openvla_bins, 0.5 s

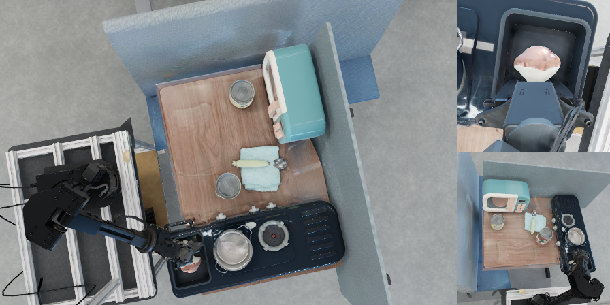R -109 261 917, 10 30 95, -93 37 -1, 40. Camera 964, 0 -5 -100

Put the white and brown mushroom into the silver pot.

128 128 128 128 126 124 28
